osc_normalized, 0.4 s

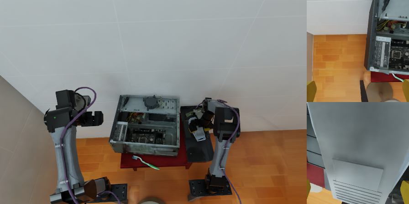R 340 -286 87, -18 21 -96, 17 -96 -24, 93. L 274 308 428, 48 -2 -88, -1 -100 2, 93. Camera -118 16 1108, 57 -1 -82, -5 -100 -2

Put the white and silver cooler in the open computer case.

[-0.002, -0.002, 0.001, -0.001, -0.006, 0.003, -1.00, 0.000, 0.000, 0.000, 0.000, 0.000, 0.000, -1.00]
